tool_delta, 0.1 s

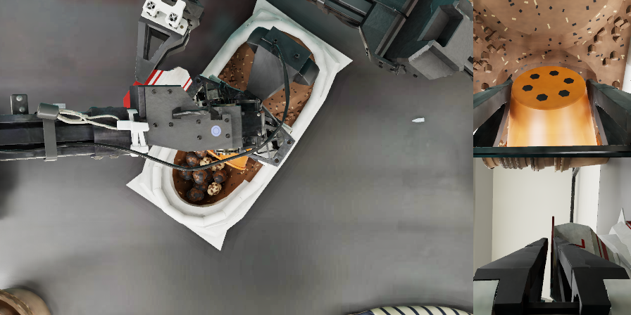R -126 739 124, -46 -1 -89, -4 100 1, 1. L 7 796 66, 9 99 13, 82 0 -57, 57. Camera 868, 0 100 1, 100 0 0

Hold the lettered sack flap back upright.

R498505502499499500499 L494499515502490501459
